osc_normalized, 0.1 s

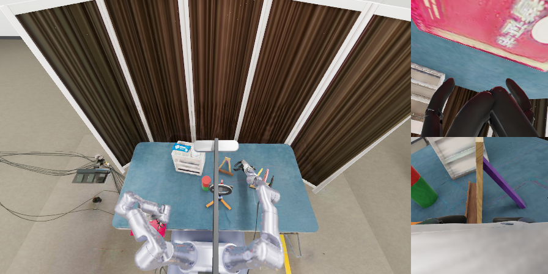R 586 -188 81, 15 87 -47, 89 -32 -31, 33, tips -14 96 115, -32 119 142, -31 74 86, -43 74 67, -58 71 57. L 249 406 68, 73 -9 -68, -14 95 -27, 67, tips 25 84 131, 44 137 145, 34 77 77, 47 83 63, 62 81 51. Camera -63 18 1289, 62 2 -79, 3 -100 0

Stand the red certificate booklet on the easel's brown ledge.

[0.000, 0.000, 0.000, 0.000, 0.000, 0.000, 0.23, 0.000, 0.000, 0.000, 0.000, 0.000, 0.000, 0.000, 0.000, 0.000, 0.000, 0.000, 0.000, 0.000, 0.000, 0.000, -0.083, 0.008, 0.005, -0.102, -0.020, 0.050, -0.28, -0.002, 0.007, -0.007, 0.000, 0.000, 0.000, 0.000, 0.000, 0.000, 0.000, 0.000, 0.000, 0.000, 0.000, 0.000]
